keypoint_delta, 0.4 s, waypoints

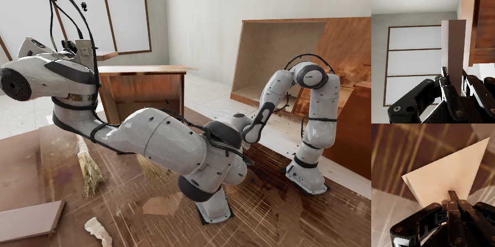R 322 808 857, -3 100 -6, -41 -7 -91, 0. L -397 101 660, -13 0 99, 0 100 0, 21. Camera 823, 0 51 86, 100 0 0

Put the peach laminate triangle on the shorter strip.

R515500516500500498500500498 L500500499499481500499522500
